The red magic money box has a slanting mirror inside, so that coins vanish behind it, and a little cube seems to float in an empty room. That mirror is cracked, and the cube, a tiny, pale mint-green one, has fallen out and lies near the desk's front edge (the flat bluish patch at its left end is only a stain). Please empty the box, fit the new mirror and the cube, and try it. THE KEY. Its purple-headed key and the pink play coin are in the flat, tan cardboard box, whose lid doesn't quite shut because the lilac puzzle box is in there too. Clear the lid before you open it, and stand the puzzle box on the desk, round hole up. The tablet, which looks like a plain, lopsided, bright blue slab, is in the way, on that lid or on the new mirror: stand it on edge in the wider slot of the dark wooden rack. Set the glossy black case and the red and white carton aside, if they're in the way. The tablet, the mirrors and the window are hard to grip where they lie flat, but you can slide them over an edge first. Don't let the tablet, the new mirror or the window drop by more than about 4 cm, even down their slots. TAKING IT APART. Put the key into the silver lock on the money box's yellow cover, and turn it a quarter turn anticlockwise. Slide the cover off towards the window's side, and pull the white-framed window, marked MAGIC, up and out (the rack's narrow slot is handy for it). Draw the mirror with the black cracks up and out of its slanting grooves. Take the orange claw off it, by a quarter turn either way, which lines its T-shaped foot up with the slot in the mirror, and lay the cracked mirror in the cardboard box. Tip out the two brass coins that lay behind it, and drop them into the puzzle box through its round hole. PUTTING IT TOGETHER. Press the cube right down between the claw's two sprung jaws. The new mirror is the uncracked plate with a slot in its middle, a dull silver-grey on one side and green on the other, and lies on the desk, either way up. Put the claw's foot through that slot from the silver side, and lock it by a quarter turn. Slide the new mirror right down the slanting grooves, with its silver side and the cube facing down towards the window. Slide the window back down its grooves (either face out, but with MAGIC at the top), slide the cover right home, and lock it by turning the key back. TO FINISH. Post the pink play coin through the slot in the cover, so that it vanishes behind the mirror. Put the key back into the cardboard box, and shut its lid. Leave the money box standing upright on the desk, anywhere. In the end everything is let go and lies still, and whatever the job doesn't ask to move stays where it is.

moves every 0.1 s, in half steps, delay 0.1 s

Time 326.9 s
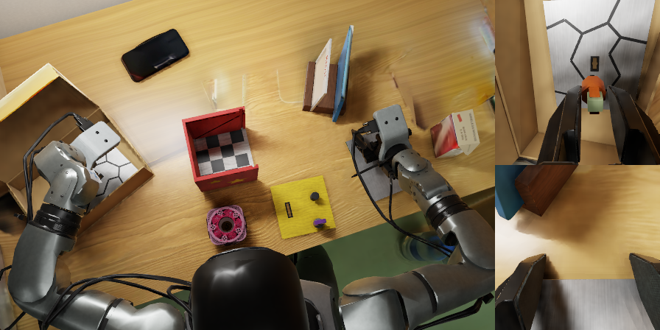C579 R561735317472566570593500537061e584678248 L427720287494599510572511431017e429670241

R497516495
R499514494
R500500500500500500500
R500500500
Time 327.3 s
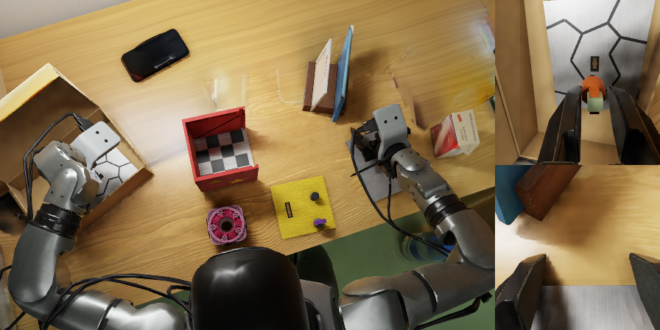C579 R560735317472565571593500537061e584679249 L427720287494599510572511431017e429670241

hold
hold
hold
hold
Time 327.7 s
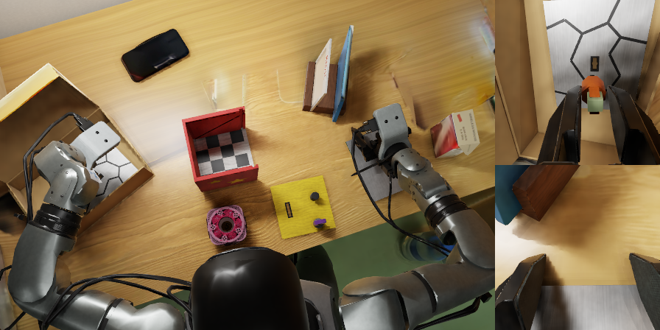C579 R561735317472565571593500537061e584679249 L427720287494599510572511431017e429670241

R499504494
R499506492496498499500
R498508487494498499500
R499512484492496497500
R506512477494504497500
R513512470494512499500
R515510470496514501500
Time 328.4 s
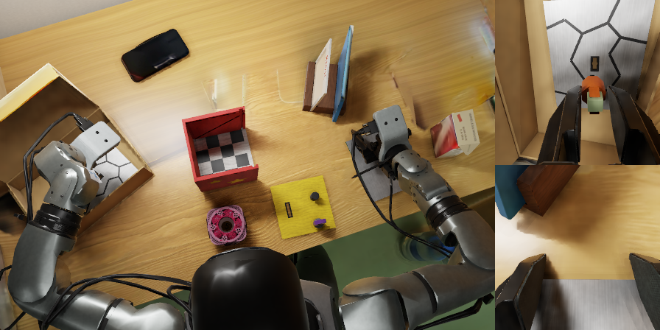C579 R561735315473565571593499536061e584678247 L427720287494599510572511431017e429670241

R517510471494516499500
R520512467494520499500
R518512469494518499500
R518512469496518501500
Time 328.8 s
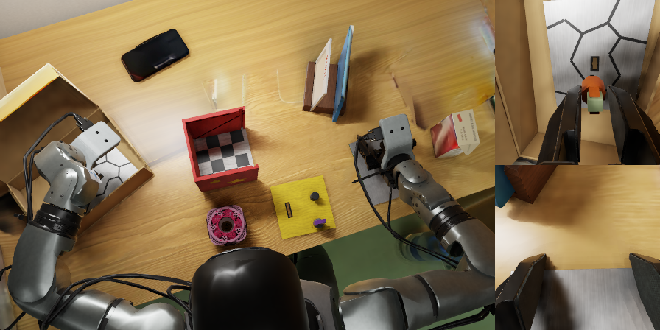C579 R564735312480565573596499528061e586676245 L427720287494599510572511431017e429670241

R518514465494518501500
R518514467494516501500
R517514464492518501500
R517516460492522501500
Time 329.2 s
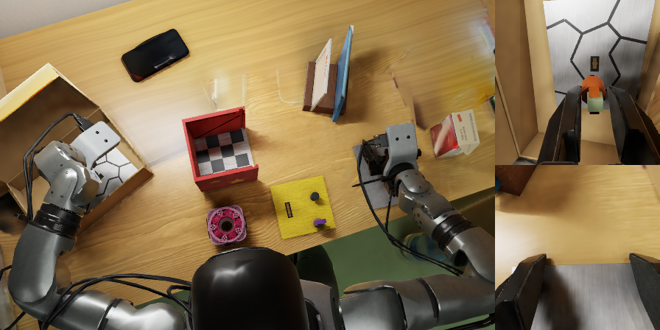C579 R567734309487564575599500517061e587675242 L427720287494599510572511431017e429670241

R515516462492518499500
R513516462494518499500
R516516458492518501500
R513514462494518501500
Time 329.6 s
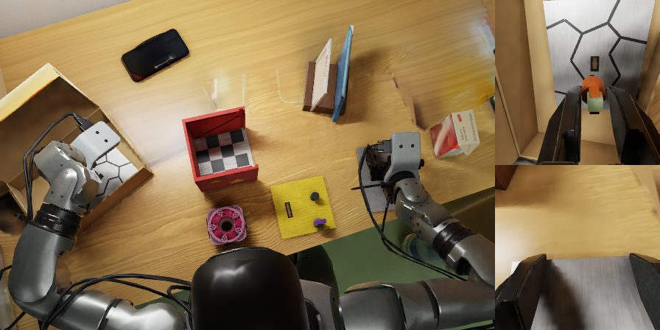C579 R569734306495564577600500507061e587674240 L427720287494599510572511431017e429670241

R513516464492518501500
R509516463492516501500
R509518461492516501500
R506516465494514501500
